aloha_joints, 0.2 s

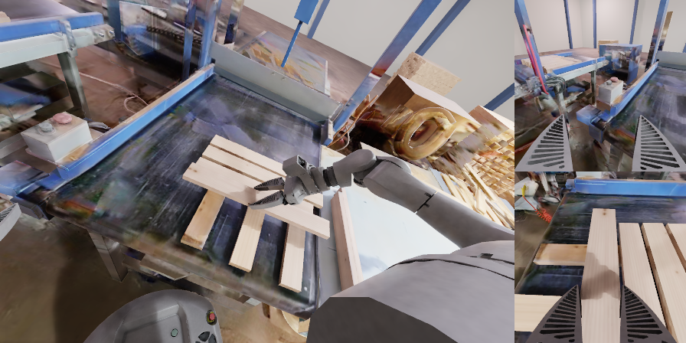R joints -111 -69 44 -115 35 -24 51, 381 -332 75, 33 51 -79, 83 -55 -1, 69. L joints 128 -3 -8 -164 -5 17 -7, 350 253 194, 93 -2 -38, -2 -100 0, 119. Base. Head -29 51. Camera 68 -4 613, 54 -48 -69, -35 -87 33
[2.242, -0.056, -0.145, -2.856, -0.089, 0.300, -0.121, 0.99, -1.944, -1.211, 0.774, -2.001, 0.602, -0.413, 0.887, 0.57, 0.000, 0.000, 0.000, -0.500, 0.886]

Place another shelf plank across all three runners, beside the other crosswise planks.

[2.242, -0.056, -0.145, -2.856, -0.089, 0.300, -0.121, 0.99, -1.929, -1.227, 0.715, -1.967, 0.602, -0.374, 0.860, 0.23, 0.000, 0.000, 0.000, -0.500, 0.884]
